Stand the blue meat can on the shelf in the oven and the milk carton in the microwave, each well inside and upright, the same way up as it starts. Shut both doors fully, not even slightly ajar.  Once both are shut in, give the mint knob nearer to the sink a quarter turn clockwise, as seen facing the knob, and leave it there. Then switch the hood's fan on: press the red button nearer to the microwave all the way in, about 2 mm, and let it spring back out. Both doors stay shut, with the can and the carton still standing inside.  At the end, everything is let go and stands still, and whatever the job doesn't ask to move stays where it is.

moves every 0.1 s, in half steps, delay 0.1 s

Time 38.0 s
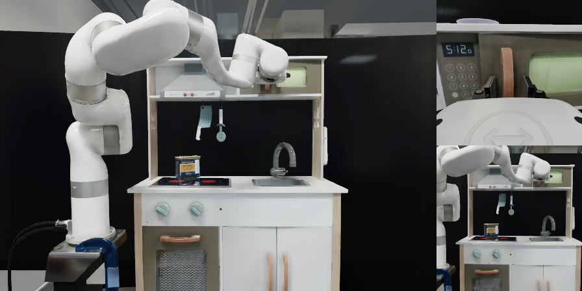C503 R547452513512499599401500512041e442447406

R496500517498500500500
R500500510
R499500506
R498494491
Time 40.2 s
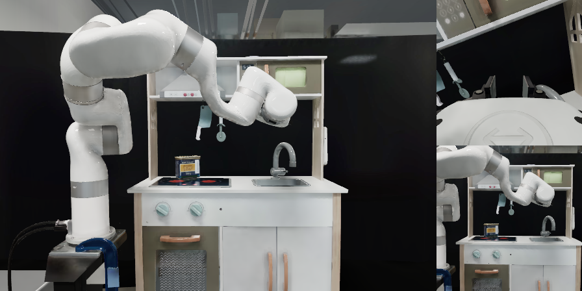C503 R542495489508508599408462510041e441451400

R411676426506498557500e504526474
R408644438510500552500e501524478
R413612452510500544500e501520480
R430578466508500533500e499516485
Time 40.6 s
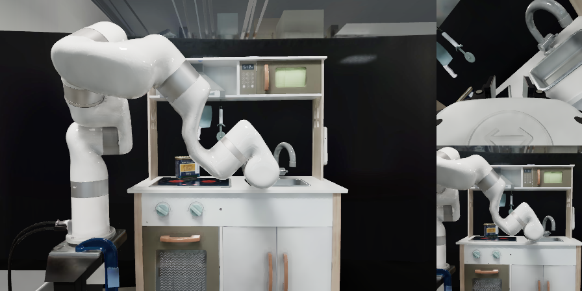C503 R524529475503505600430429506041e442456395

R457544483505500520500e500508492
R483516496502500507500e499502498
R496504501
hold
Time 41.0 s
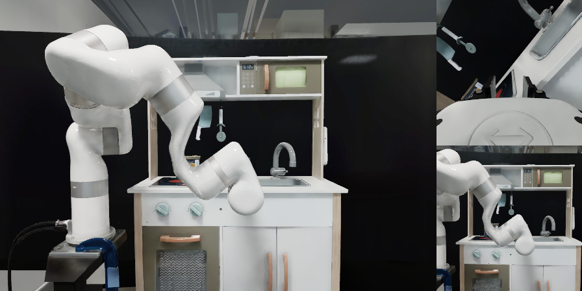C503 R517537471503502600439421503041e442458393

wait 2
R494512499501500504500e502504499
R481548495502502515500e515520491
R459592492505504528500e529540484
R430628491509504539500e540558481
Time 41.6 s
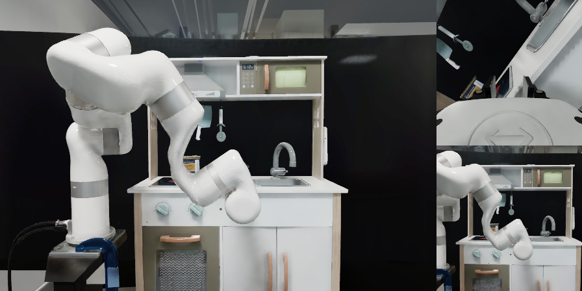C503 R514544471503501600445416503041e444461393

R403650492507504547500e546570482
R380656495505502553500e547576487
R363646497503500552500e547576495
R365622497499498547500e539566499
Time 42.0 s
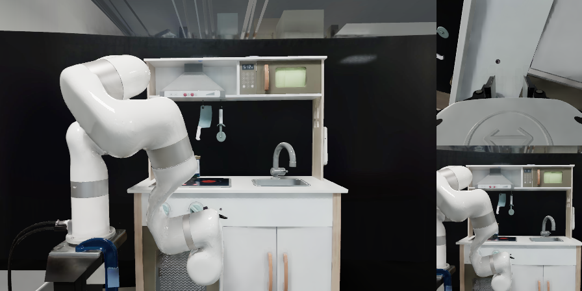C503 R488578470505498600481402499041e454476390

R386590496499498539500e528552503
R427552496498498524500e518532502
R471520499500500508500e506512501
R496502499
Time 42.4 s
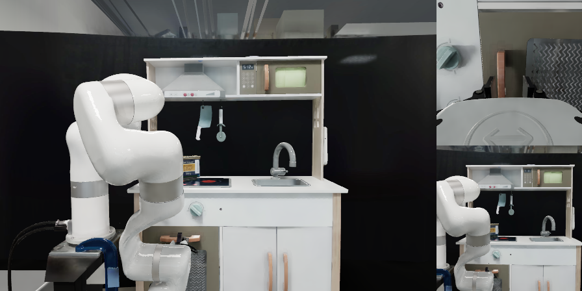C503 R472590469504500600500400500041e459485390

hold
hold
hold
R500494508
R502488517
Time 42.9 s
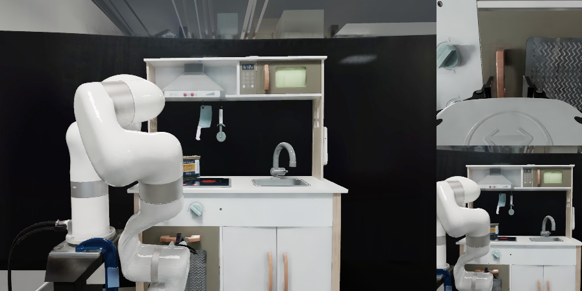C503 R472590469504500600500400500041e459485390

R501484523
R500484525
R500484525500498500495
R500484527500498500495
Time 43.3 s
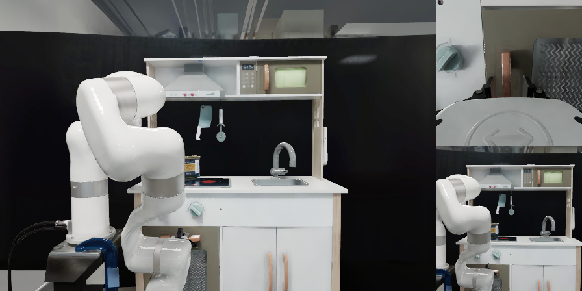C503 R472587474504500600500400500040e460482391

R500488516500500500495
R496494507500500500495
R500500502500500500495
R500500500500500500495
